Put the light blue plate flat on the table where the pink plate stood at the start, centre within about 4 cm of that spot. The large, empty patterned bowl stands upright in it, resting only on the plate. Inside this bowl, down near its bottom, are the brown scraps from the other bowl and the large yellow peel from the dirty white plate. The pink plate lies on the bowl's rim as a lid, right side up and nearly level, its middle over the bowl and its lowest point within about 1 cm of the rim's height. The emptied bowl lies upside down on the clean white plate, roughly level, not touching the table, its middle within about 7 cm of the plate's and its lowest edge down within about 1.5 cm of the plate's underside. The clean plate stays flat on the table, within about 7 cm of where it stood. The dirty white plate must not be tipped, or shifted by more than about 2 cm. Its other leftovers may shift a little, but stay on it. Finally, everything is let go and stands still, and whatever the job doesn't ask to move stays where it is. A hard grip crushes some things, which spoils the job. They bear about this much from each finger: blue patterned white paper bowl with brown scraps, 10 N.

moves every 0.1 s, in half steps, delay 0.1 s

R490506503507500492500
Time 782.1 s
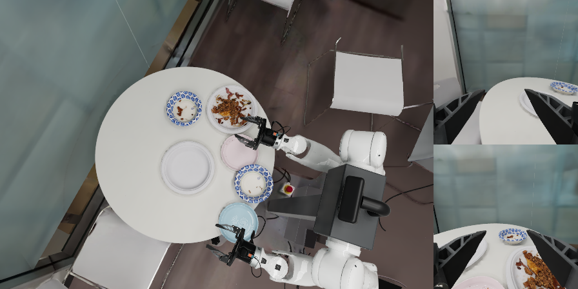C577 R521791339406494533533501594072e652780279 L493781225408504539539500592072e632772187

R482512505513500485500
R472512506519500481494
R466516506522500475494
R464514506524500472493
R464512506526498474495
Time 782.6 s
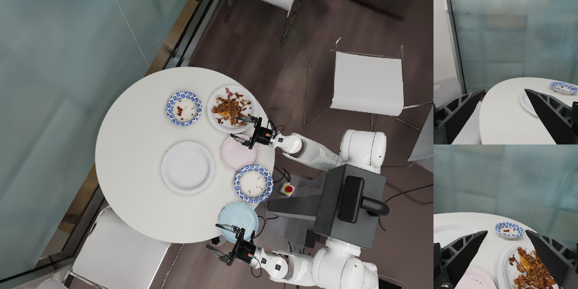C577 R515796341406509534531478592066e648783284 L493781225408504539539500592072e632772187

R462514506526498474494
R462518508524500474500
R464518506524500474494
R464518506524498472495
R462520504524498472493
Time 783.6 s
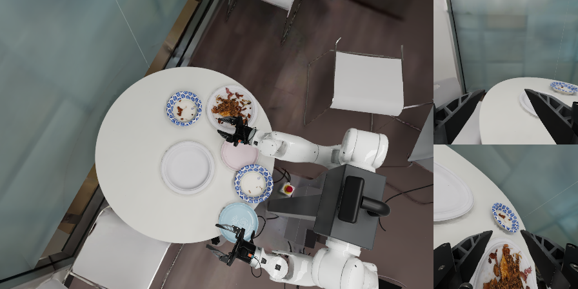C577 R499806346417536543508431572049e632790302 L493781225408504539539500592072e632772187

R462520504526498472493
R462522502524498472500
R462520506524500472494
R462520504524498472500
R476512502515498483500e464500494
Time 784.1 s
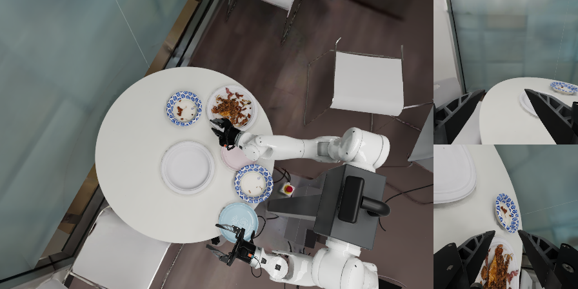C577 R489812348429545553486416552038e617790312 L493781225408504539539500592072e632772187

R480510501513498485500e467502480
R482518503513500483500
R480512507515500485500
R486508501509500489500
R490508503507500492492e480502475
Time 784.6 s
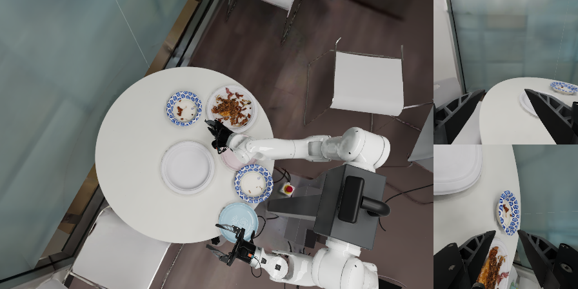C577 R485814349434547558475413543038e608789312 L493781225408504539539500592072e632772187

R488508503507500490492e478502467
R490514503507502490500
R488508507509500489500
R488510501509500489500
R490504501506500494500e484500475
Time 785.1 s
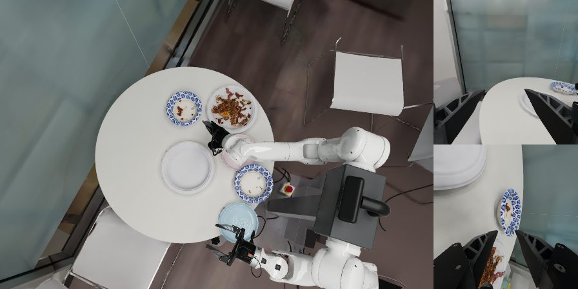C577 R482816350439548563467412535031e603789309 L493781225408504539539500592072e632772187

R496504498e494502472
R502506500
R504504502
R502504500
hold
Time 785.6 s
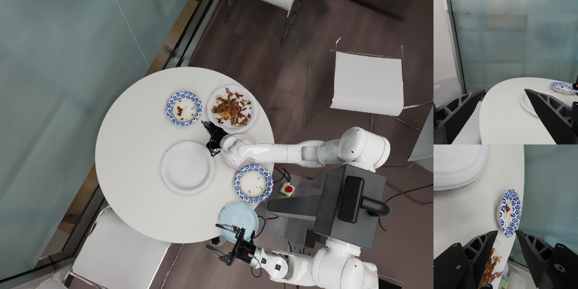C577 R482816350439548563466413535031e601788306 L493781225408504539539500592072e632772187

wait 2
R481518513
R464536526
R454542539
R454542541
R470526528
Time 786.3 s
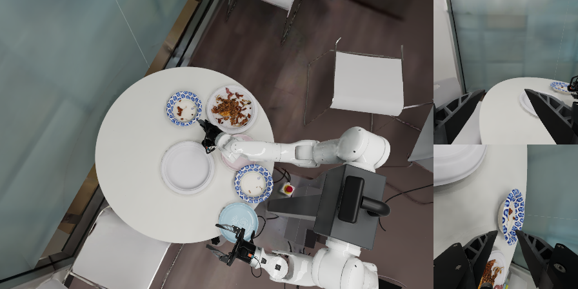C577 R473824356439548563466412535031e594786307 L493781225408504539539500592072e632772187

R477520521
R475518522
R485510517500500500478
R494502506500500500478
R498498500500500500488
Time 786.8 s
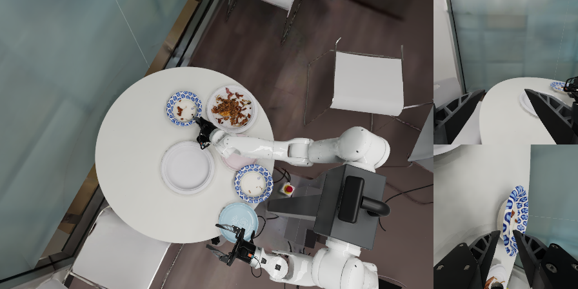C577 R470828360439549563466413535009e588784307 L493781225408504539539500592072e632772187

hold
hold
hold
R498476500
R498456500
R498432500
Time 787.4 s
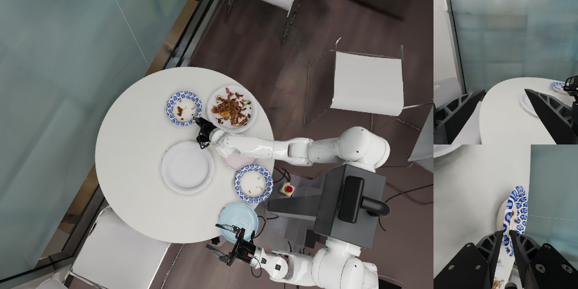C577 R469824360439549563466413535008e588784308 L493781225408504539539500592072e632772187

R498426500e504502504
R498450498e502502498
R498484498
R502502500
hold
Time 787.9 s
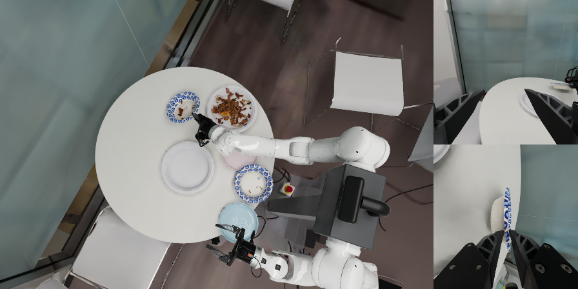C577 R469814360439548563466413535008e589784309 L493781225408504539539500592072e632772187

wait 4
R500482500
R500466500
R499446486500496502500
R498436470500492502500
R499454446502488502500
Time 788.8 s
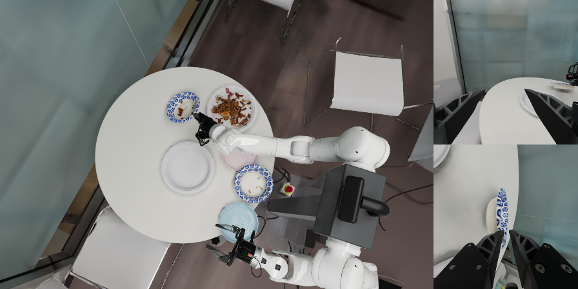C577 R470806358438549561465413535008e590784310 L493781225408504539539500592072e632772187

R502480430502484500500
R503498426500484498500
R503498428500484500500
R503500424500482500500
R503502424500484500500
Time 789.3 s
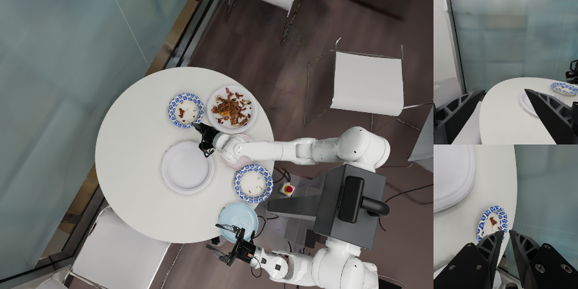C577 R471803341430549553461413529008e595786308 L493781225408504539539500592072e632772187

R503498424500484500500e519510477
R503500422500482500500
R503502426498484500500
R503502426500484500500
R505498422500482500500
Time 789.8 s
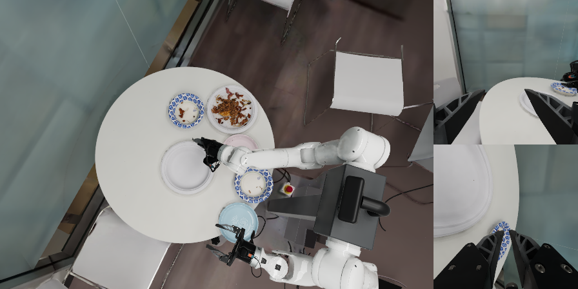C577 R471803323424548543458412523008e599788304 L493781225408504539539500592072e632772187

R505500424500482500500
R503500426500484500500
R505500422500484500500
R505500422500484500500
R504508432500484500500
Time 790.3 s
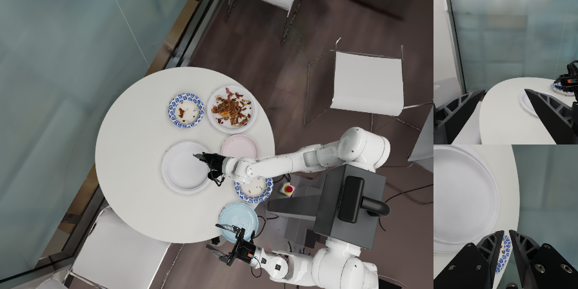C577 R473803305418548532455413517008e602789301 L493781225408504539539500592072e632772187

R502514444500486500500
R503516454500490500500
R503514460500492500500
R502510472
R501514484
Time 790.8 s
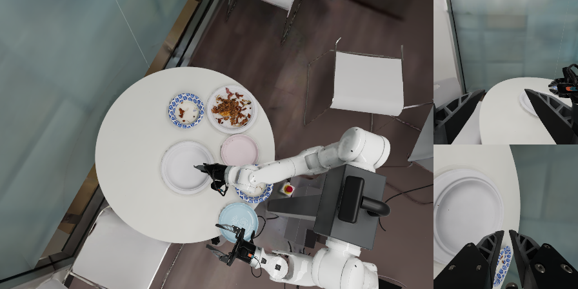C577 R473806295416548525454412513008e604790299 L493781225408504539539500592072e632772187

R499518492
R502522494
R502520494498498498500
R502518494
R500518496
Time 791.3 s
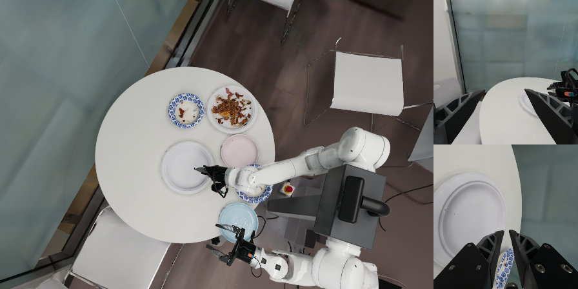C577 R473809293416548524454412513008e605790299 L493781225408504539539500592072e632772187

R500518498
R502512498
R502504498
hold
hold
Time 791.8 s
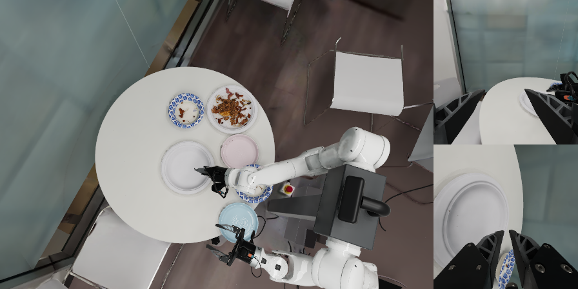C577 R473812293416549524453413513008e605790299 L493781225408504539539500592072e632772187

hold
R503504518500504500505
R506506536500510500505
R510508558500516500500
R512508565500518500500
R513510571502520500506
R513510571502520500506
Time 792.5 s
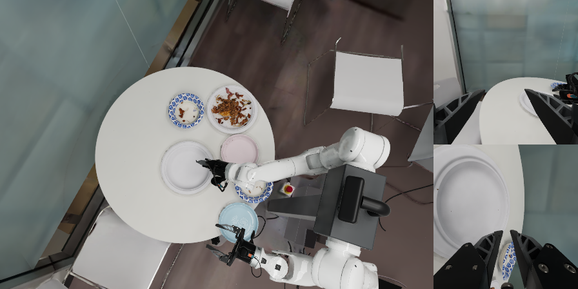C577 R476813306420549535456413520014e606790299 L493781225408504539539500592072e632772187

R515512571500520500500
R515512575500520500500
R515512573500520500506
R515512573500520500506
R513510571500520500500
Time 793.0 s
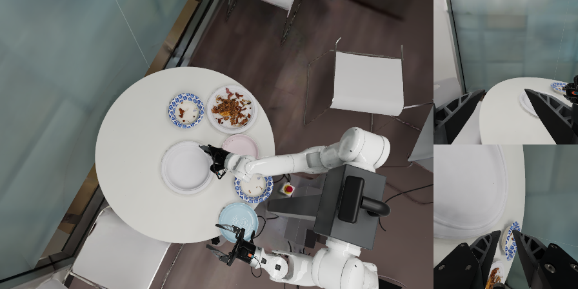C577 R479816322426548547459413526021e607790300 L493781225408504539539500592072e632772187

R513510571502520500500
R507506544502512500500
R506506536500510498506e495500486
R507504540500510500506e493500482
R507506540500510500500
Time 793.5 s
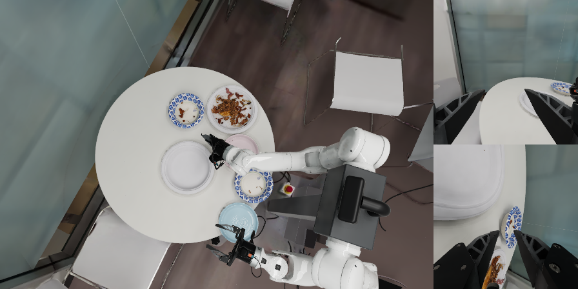C577 R481817336433548557463412531028e605790300 L493781225408504539539500592072e632772187

R506506530500508500500
R504504524500506500500
R503502522500506500500
R503502520e493498486
R501500518500506500500e493498484
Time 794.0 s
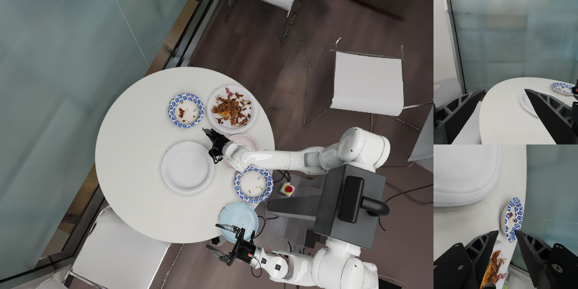C577 R483818343436548560465412533028e604790299 L493781225408504539539500592072e632772187

R503504516500506500500
R503504516
R503502516500504500500
R501500510
R498500504
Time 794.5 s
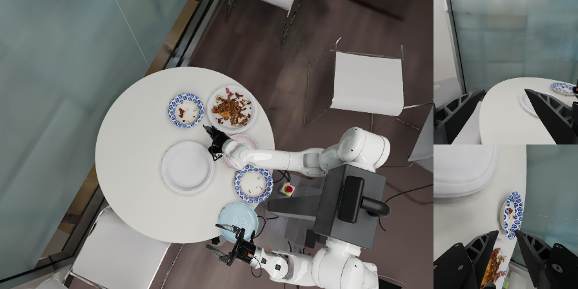C577 R483819346439548562466412535028e603789298 L493781225408504539539500592072e632772187

hold
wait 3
R483512519
R468524534
R478520527
R481518521
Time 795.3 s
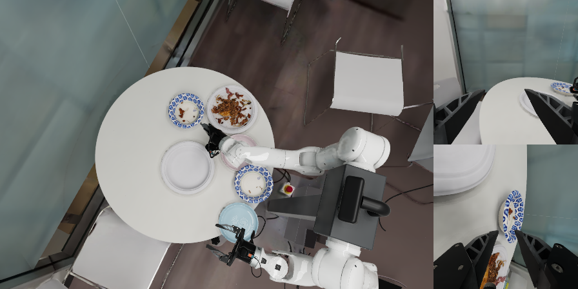C577 R480821349439548563466412535028e599789299 L493781225408504539539500592072e632772187

R477518521
R477516523
R481514519
R487512513
R491508511500500500495
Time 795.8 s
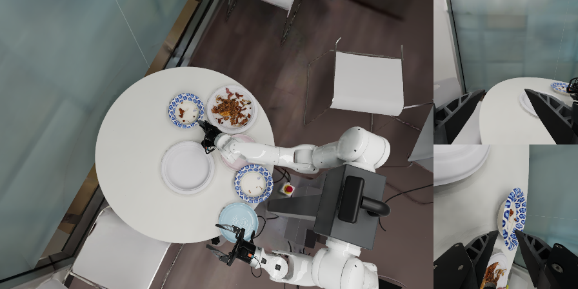C577 R475825355439548563466412535028e594787301 L493781225408504539539500592072e632772187

R491508509500500500494
R489508509
R489508509
R491508509
R492506506
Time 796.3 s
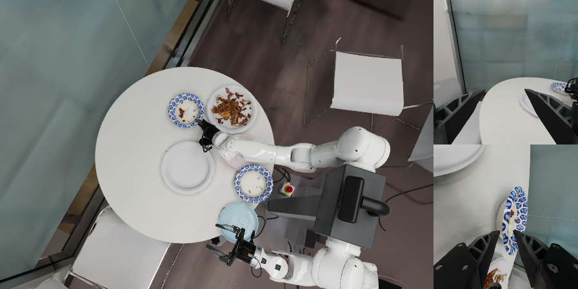C577 R472827357439548563466412535023e591786302 L493781225408504539539500592072e632772187

R496502504500500500494
R498500500500500500494
hold
hold
hold
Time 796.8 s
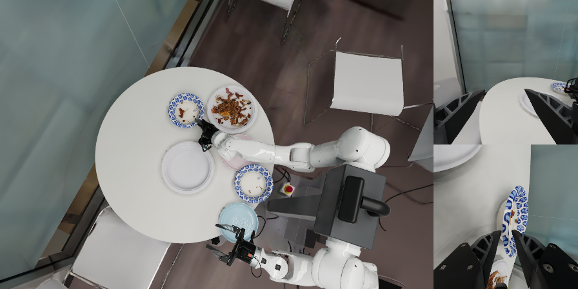C577 R472828358439548563466412535018e590785302 L493781225408504539539500592072e632772187

hold
R500500500500498500494
R500500500500498500494
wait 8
R496494502
R494486506
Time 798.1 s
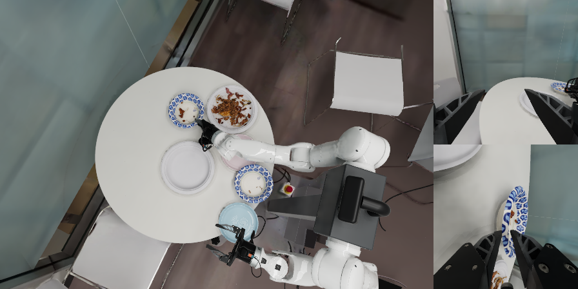C577 R472828358439549562466413535012e590785302 L493781225408504539539500592072e632772187

R491478509
R491476509
R492484504
R496492502
hold
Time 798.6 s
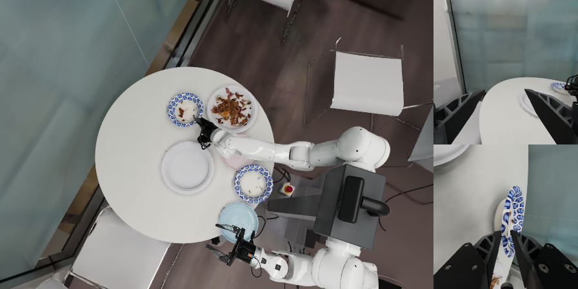C577 R471825359439549562466413535012e589785304 L493781225408504539539500592072e632772187

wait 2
R498486500
R498474500
R498462500
R500460500
R500476500
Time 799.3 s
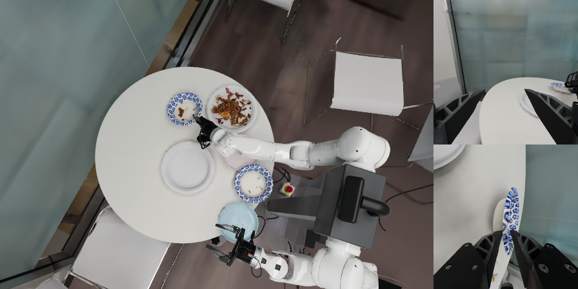C577 R470818359439549562466413535012e590785304 L493781225408504539539500592072e632772187

R500492502
hold
hold
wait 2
R506516496
R509532491
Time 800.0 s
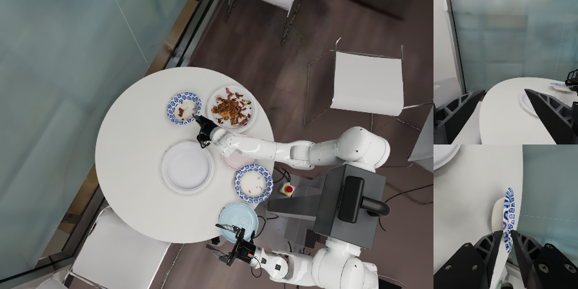C577 R470817359438548563466412534012e590785304 L493781225408504539539500592072e632772187

R513542487
R511536491
R508526494
R508522496
R506518496
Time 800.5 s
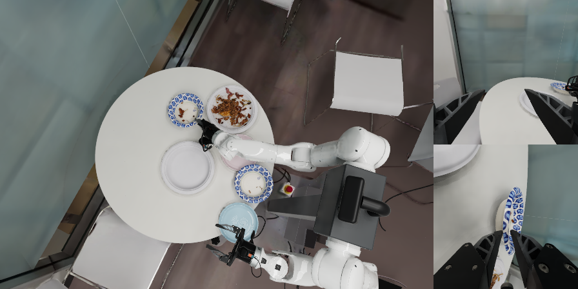C577 R472824357438548562466412534012e592786302 L493781225408504539539500592072e632772187

R506514498
R502508498498502500509 L500500500500500500493
R502504500498502500509 L500500500500500500493
R500502500500500500506 L500500500500500500495
hold
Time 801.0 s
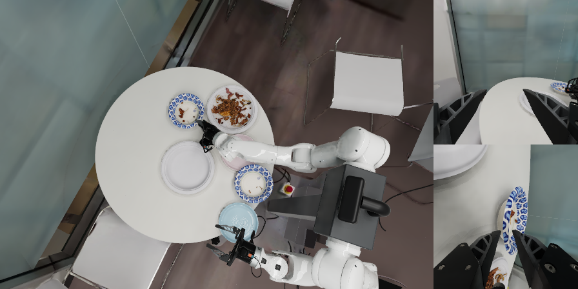C577 R473827356439549562466413535020e592786302 L493781225408504539539500592066e632772187

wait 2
R496502506
R495504510
R493504512
R493504510
R494502506
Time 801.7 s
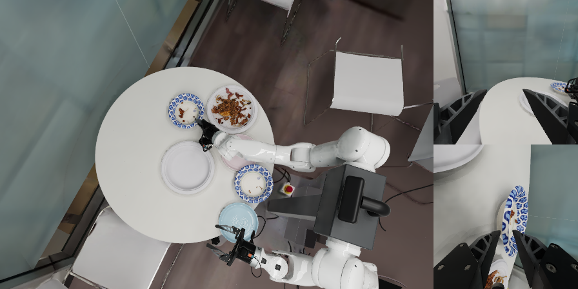C577 R472828357439548562466412534020e591786302 L493781225408504539539500592065e632772187

R498500504
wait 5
R500498500
R500498500500500500493
R500498498500500500493
R502500498500500500495
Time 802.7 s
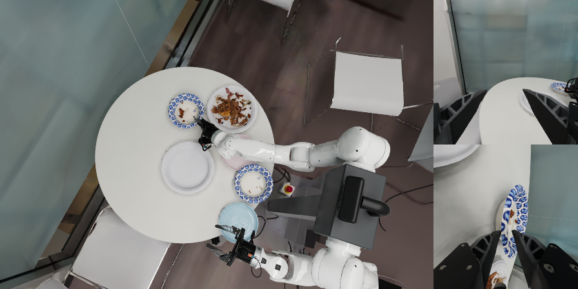C577 R472828358439548562466413534017e590785303 L493781225408504539539500592065e632772187

hold
hold
hold
R498494502
R496488502
R494482504
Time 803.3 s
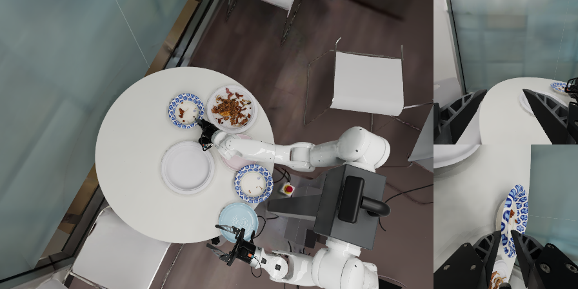C577 R472827358439549562466413535014e590785303 L493781225408504539539500592065e632772187

R492478504
R496486504500500500494 L500500500500500500492
R498492502500500500494 L500500500500500500492
hold
hold
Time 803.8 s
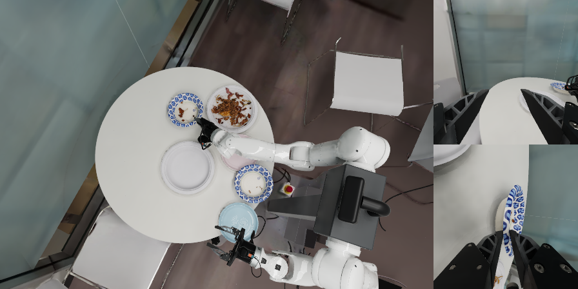C577 R471825359439549562466413535007e590785303 L493781225408504539539500592058e632772187

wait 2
R496490502
R496486502
R494484502
R496486502
R496484504
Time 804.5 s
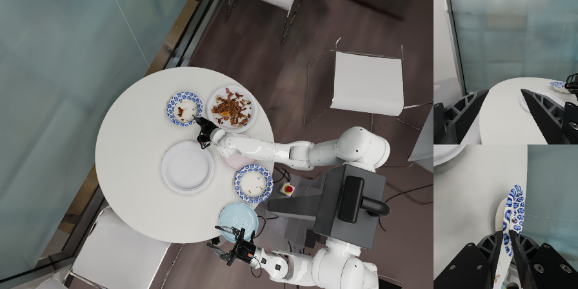C577 R470822359439549562465413535007e589785304 L493781225408504539539500592058e632772187

R496484504
R496486502
R498492502
hold
hold
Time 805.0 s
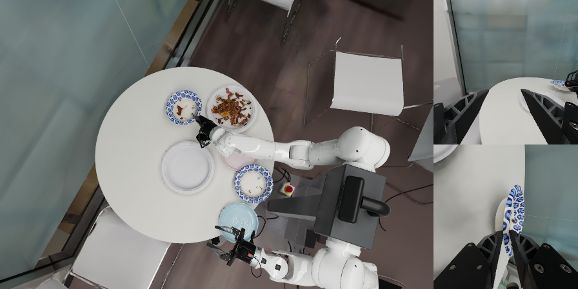C577 R470820360439549562466413535007e589785305 L493781225408504539539500592058e632772187

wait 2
R500482494
R499464490
R502468464500492502500
R508482439500486502500
R510498443500486500500
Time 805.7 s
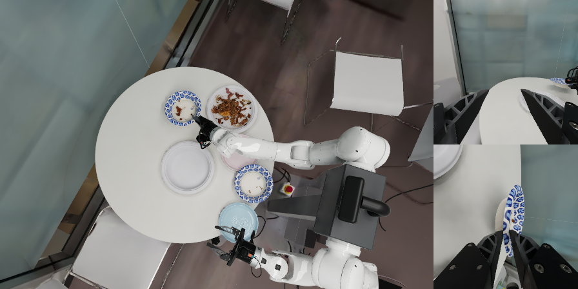C577 R471814354436549559464413533007e591786304 L493781225408504539539500592058e632772187

R508498441500486500500
R510500433500486500500
R510504429500486500500
R510504429500484500500
R509504425500484500500
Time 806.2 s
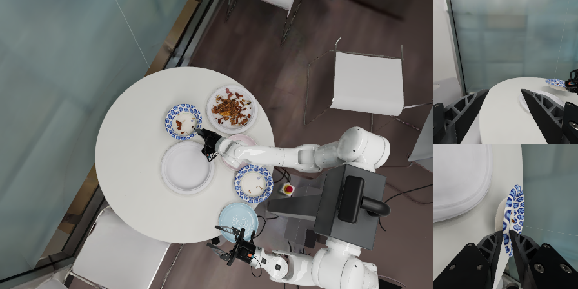C577 R472814338429548551461412528007e599788301 L493781225408504539539500592058e632772187

R510504429500484500500
R510502429500484498500
R511502427500484498500
R510502429500486500500
R510504429498486500500
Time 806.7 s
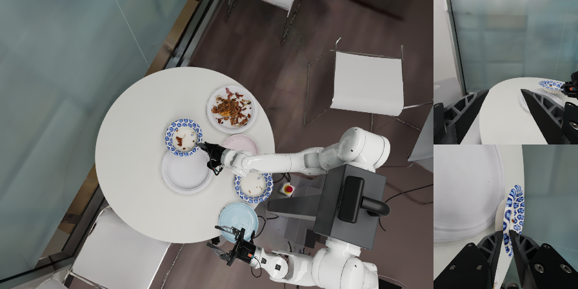C577 R475814322423548542457413523007e604790298 L493781225408504539539500592058e632772187

R509502425498484500500
R510502429500484500500
R510502429500484500500
R511502425500484500500
R510502429500486500500
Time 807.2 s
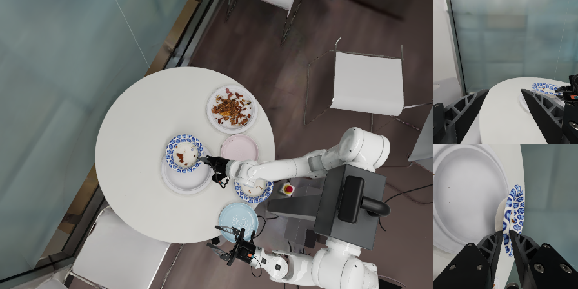C577 R477814303418548531454412516007e609790295 L493781225408504539539500592058e632772187

R508520437498486500500
R508538441498486500500
R508556465500492498500
R505558486
R502546498
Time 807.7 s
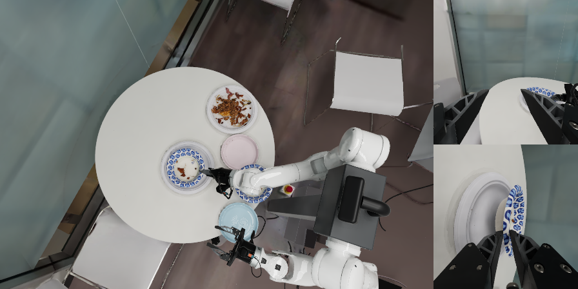C577 R478822292415548523454412512007e612791294 L493781225408504539539500592058e632772187

R504538500
R502520502500502498513
R502512502500502498513
R502504502498500500508
R500504502
